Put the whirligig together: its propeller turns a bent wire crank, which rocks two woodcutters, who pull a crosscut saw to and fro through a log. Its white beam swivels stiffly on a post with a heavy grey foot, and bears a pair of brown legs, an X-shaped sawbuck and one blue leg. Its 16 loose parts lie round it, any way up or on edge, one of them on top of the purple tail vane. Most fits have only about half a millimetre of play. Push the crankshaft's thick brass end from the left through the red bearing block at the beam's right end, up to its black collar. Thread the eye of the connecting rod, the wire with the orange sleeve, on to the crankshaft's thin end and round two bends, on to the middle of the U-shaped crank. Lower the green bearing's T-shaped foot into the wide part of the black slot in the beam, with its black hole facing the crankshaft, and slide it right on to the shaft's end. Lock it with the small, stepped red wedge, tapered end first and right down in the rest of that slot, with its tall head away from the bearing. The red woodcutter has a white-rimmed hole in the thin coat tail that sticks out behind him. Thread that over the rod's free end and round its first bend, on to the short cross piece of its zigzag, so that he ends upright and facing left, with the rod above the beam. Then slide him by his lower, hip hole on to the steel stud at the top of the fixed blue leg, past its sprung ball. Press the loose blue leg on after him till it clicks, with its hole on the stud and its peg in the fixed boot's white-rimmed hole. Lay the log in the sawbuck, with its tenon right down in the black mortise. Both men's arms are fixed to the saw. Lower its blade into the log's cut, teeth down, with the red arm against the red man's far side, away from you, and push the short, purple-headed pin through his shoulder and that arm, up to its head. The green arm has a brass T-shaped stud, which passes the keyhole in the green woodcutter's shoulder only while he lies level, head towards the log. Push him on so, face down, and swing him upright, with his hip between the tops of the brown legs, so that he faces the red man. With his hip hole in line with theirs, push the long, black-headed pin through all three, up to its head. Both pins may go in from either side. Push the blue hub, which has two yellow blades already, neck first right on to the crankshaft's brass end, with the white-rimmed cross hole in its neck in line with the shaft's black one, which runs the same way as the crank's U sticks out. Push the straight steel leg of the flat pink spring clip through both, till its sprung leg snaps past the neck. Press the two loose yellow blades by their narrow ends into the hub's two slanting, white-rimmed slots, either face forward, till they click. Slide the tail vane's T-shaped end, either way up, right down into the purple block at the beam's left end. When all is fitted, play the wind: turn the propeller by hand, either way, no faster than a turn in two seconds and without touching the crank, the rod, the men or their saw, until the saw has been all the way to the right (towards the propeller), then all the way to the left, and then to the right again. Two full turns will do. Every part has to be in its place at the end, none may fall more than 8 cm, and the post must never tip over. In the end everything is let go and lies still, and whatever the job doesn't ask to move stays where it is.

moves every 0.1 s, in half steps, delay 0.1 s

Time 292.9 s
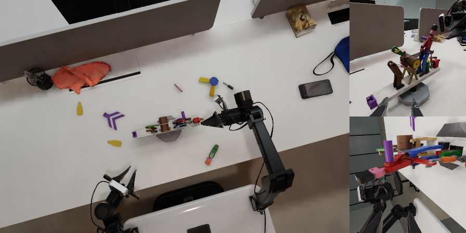C581 R525780288409538483540591489026 L455785243551501586586498449024

R511498482417534485500
R511496482417534485500
R511498484419534485500
R511498482419534485505
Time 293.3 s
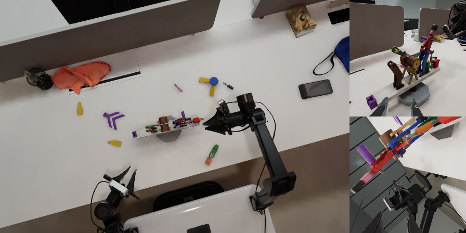C581 R527780285409538483540568439026 L455785243551501586586498449024

R511498482419534485505
R511498484419534485500
R511500484416534487500
R511500482416532487500
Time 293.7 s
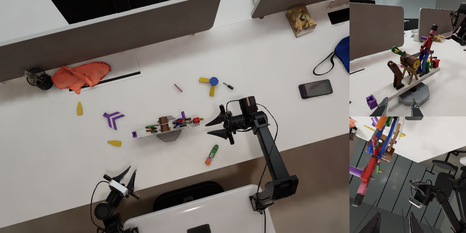C581 R529781283409537483527526407031 L455785243551501586586498449024

R511498482417532485500
R511498482417532485500
R511500482415534484500
R511502482415534484500
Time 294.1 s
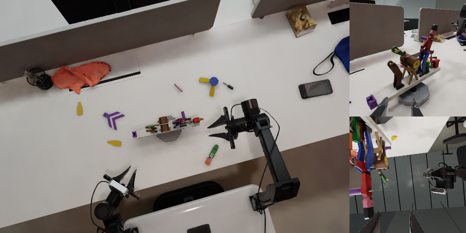C581 R531781280409537483508475403031 L455785243551501586586498449024

R509500482415534484500
R510500480415534484500
R510502480415534484500
R510502480415534484500
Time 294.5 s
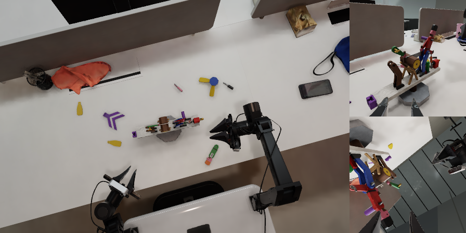C581 R533781277409537484485432429031 L455785243551501586586498449024

R509502482415534484500
R508500488445522490500
R504502493474510497500
R501502496492502500500
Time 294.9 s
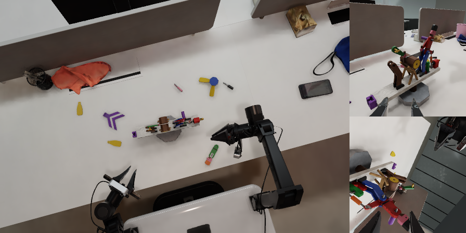C581 R535782275408537484472413459031 L455785243551501586586498449024

R501500496
hold
hold
R501508490490502493505
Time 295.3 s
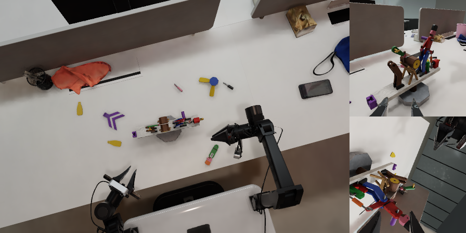C581 R535782275408537483472412460031 L455785243551501586586498449024

R501518482479506486505
R496534476511490484500
R494546477546472484500
R495550480570458489500
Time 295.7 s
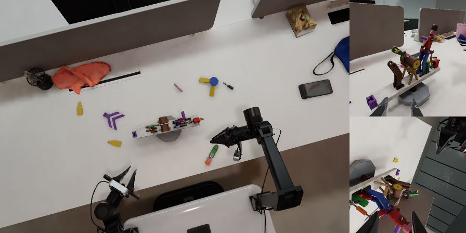C581 R534785271412543480470416454035 L455785243551501586586498449024

R497550482576452490500
R499548483576448490500
R499550483575446492500
R502550486573444492500
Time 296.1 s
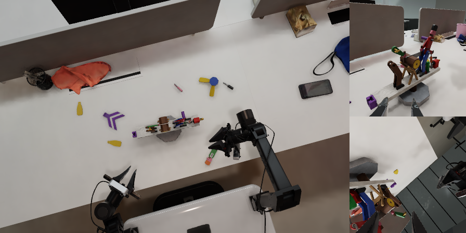C581 R532793267420556476488447416035 L455785243551501586586498449024

R504548487571442493500
R503546488569440493500
R506546487568438495500
R507546490566434494500
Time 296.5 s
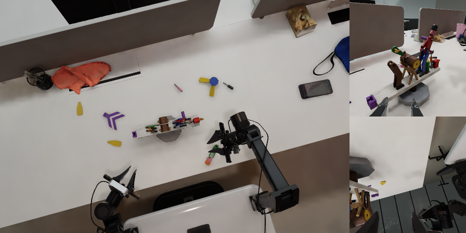C581 R532799264430567475520485403035 L455785243551501586586498449024

R509544492564432493500
R509542492562430495500
R510542493562430495500
R512540493558428494500
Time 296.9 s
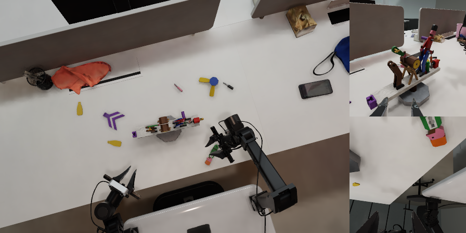C581 R532806262442577474558517420035 L455785243551501586586498449024

R512538495558426494500
R511534497555424495500
R513534498554424495500
R515532500552422494500
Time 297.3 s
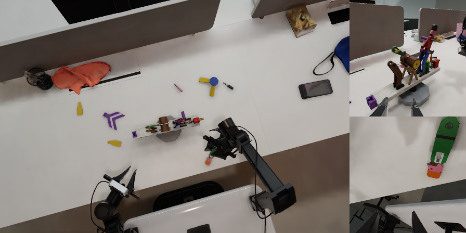C581 R533811260454586477586536463035 L455785243551501586586498449024

R515532500550420493500
R514528502546418492500
R514528502544418492500
R516528502542418491500
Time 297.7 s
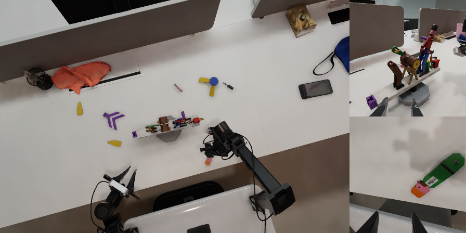C581 R535816258466592481591537517035 L455785243551501586586498449024

R516526502540416491500
R515524504538416490500
R515522506539414488500
R516520509535414487500
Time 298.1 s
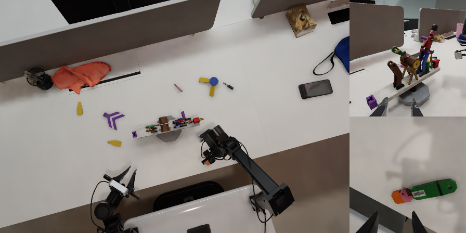C581 R537820257479597487571525566035 L455785243551501586586498449024

R516516509533414487500
R516516509531414486500
R514516508530412484500
R513512512528412483500
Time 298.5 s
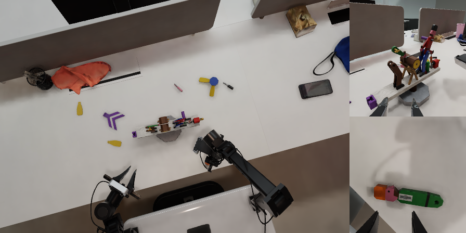C581 R539823257490599495527508596035 L455785243551501586586498449024

R513510512526412482500
R516508511524414480500
R516506511523412477500
R513504514522412475500
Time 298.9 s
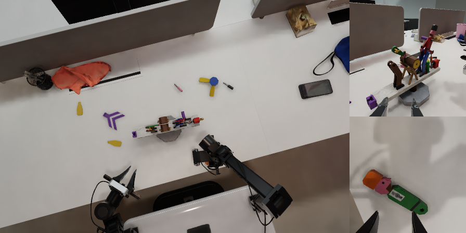C581 R541824257500600504475496597035 L455785243551501586586498449024

R513504514520412474500
R513504514518414472500
R513502514516414471500
R509498513513430475500
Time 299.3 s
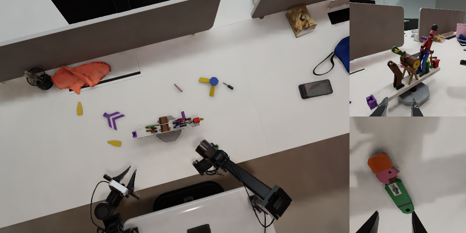C581 R542825259509598515429496570035 L455785243551501586586498449024

R509498513512444479500
R507498510508468486500
R506498508507486491500
R504496507505496495500
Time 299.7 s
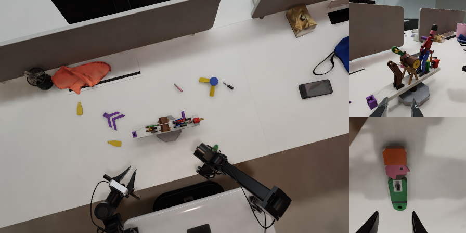C581 R543825259512597520414500551035 L455785243551501586586498449024

R506496508505498495500
R506498508505498495500
R506498508505498495500
R503498505
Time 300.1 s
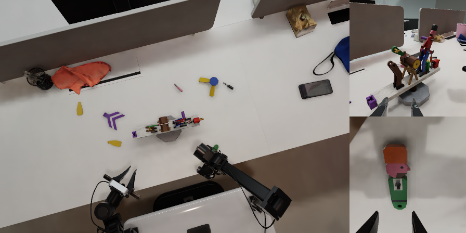C581 R543825260513597522414500551035 L455785243551501586586498449024

hold
hold
hold
hold
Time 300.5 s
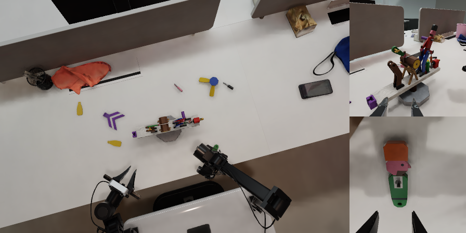C581 R543825260513597522414500551035 L455785243551501586586498449024

R501512504
R504526507
R506532508
R504528507
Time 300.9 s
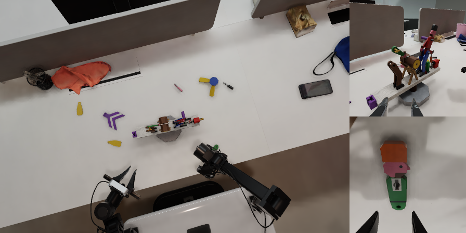C581 R544828261513596523414500550035 L455785243551501586586498449024

R502524507
R505524505
R503516503
R503514503
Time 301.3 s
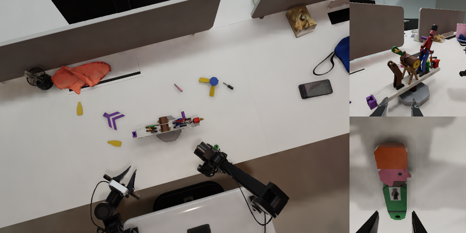C581 R544832262513596523414500550035 L455785243551501586586498449024

R503516503
R503516503
R503516503
R503518503
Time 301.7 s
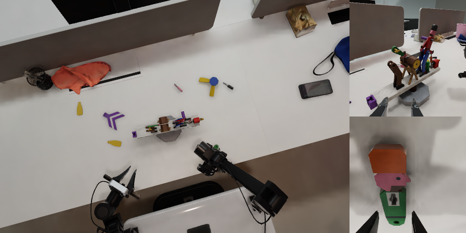C581 R544834263513596523414500550035 L455785243551501586586498449024

R504516501
R502508501
R502504499
R502504499
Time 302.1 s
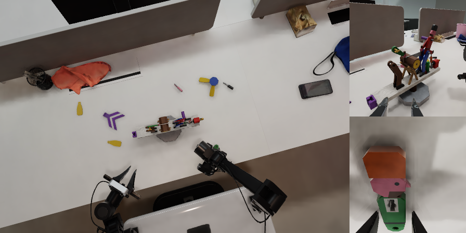C581 R544836263513596523414500550035 L455785243551501586586498449024

R502504499
R502504499
R502504499
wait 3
R500500500499500502464
R500500500499500502464
